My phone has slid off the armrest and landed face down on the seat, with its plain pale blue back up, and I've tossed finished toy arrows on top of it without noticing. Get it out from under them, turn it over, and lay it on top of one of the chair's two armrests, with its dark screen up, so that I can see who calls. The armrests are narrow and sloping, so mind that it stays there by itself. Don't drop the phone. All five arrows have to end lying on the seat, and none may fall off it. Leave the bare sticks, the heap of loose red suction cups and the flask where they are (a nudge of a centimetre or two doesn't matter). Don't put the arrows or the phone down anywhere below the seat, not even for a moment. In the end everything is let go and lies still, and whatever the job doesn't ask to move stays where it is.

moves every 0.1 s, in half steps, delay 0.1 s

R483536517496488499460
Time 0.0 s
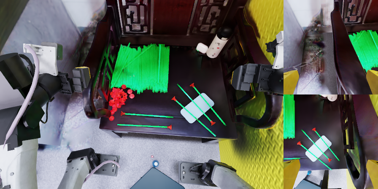C568 R580602299507587548599499488094 L442604313510556582599500488094

R468572536490474499460
R448608550483460497468
R443624559482452496485
R443638559479450496493
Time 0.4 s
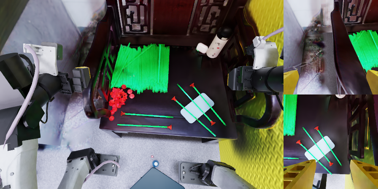C568 R575614306502590544600498501044 L442604313510556582599500488094

R447642554479448496500
R451642550480448497500
R452644549483446497500
R458644543483448500500
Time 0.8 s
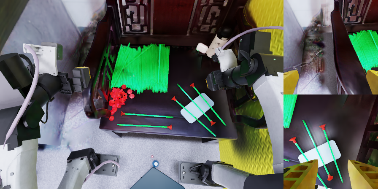C568 R568639316495594533597496525041 L442604313510556582599500488094

R462642539483450500500
R468616530487458502500
R471590522490464502500
R476546513494474503500
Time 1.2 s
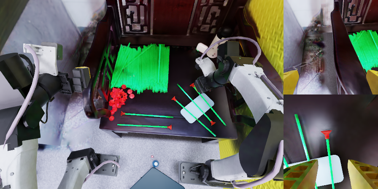C568 R565662323490597523589498545041 L442604313510556582599500488094

R480520506499482504500
R483504506501488504500
R483500506501492504500
R484500504501494504500
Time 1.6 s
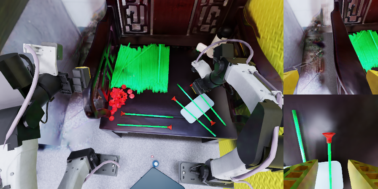C568 R564666323489597520586499551041 L442604313510556582599500488094

R486500506501494504500
R487500504501496504500
R493500504
R494500503
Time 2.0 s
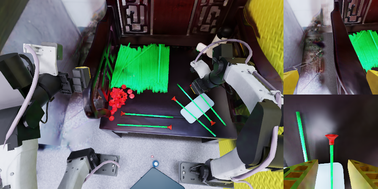C568 R563666323487597520585500553041 L442604313510556582599500488094

hold
hold
hold
hold
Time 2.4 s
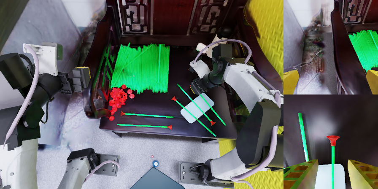C568 R562666324487597520585501553041 L442604313510556582599500488094

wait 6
R503522497
R506548491
R505564480
R504568470489500500500
R504550476492500500500
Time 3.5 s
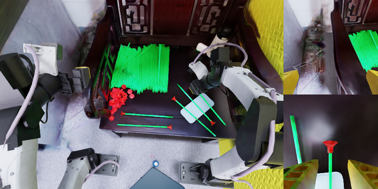C568 R562672325487596523585499553041 L442604313510556582599500488094

R504538482
R505526483
R504518482
R504514482
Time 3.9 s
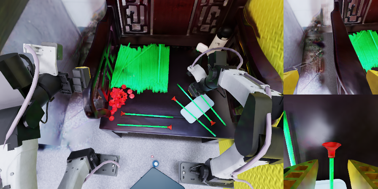C568 R562676325487597522585499553041 L442604313510556582599500488094

R505512483
R505512483
R505512483
R504508487
R503504491
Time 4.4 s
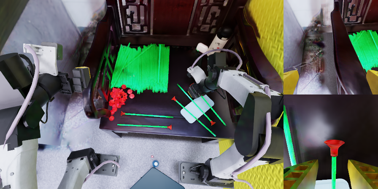C568 R562677323487597521584500554041 L442604313510556582599500488094

R501502496
hold
hold
hold
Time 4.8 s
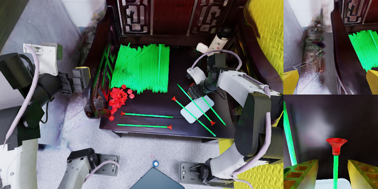C568 R562678322487597520584500554041 L442604313510556582599500488094

R503500500500500500495
R503498500500500500495
R503498500500500500494
R503500500500502500494
R501500501500502500494
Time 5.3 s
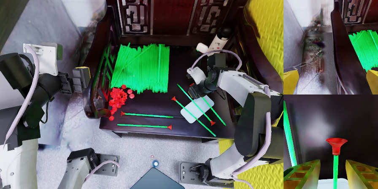C568 R562678322487597520584500554033 L442604313510556582599500488094

R500498500500500500494
R500500500500500500494
R500500500500500500494
R500500500500500500494
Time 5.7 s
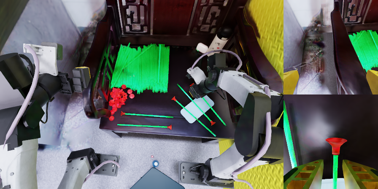C568 R562678322487597520584500554025 L442604313510556582599500488094

R500498500500500500494
R500498500500500500494
R500498500500500500494
R500500500500500500494
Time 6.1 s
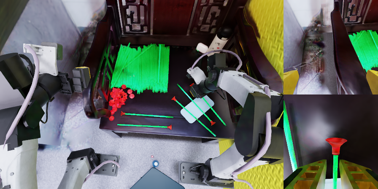C568 R562678322487597520584500554016 L442604313510556582599500488094

R500498500500502500495
R500498500500500500495
R500500500500500500495
R500500500500500500495
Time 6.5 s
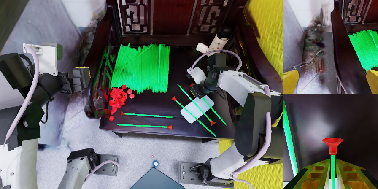C568 R562678322487597520584500554006 L442604313510556582599500488094

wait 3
R500500500500500500507
R499464507
R496430513500498500500
R485422572508486500500
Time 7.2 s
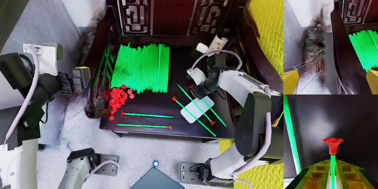C568 R562677320486598515584504554005 L442604313510556582599500488094

R472426632518474501500
R459456662517464503500
R442492653507456504500
R438506646506454503500
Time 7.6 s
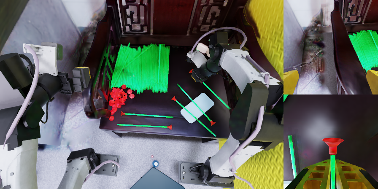C568 R560667339485597518579501562005 L442604313510556582599500488094

R438502649510454504500
R447522617510462504500
R457548587510470504500
R468552539506480503500
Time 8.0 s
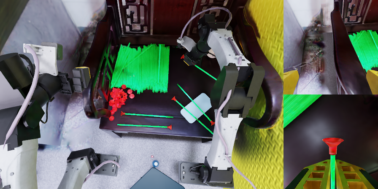C568 R554670361480597516566501575005 L442604313510556582599500488094

R475544520503486503500
R476524510504490501500
R476522504501492501500
R477522500500492503500
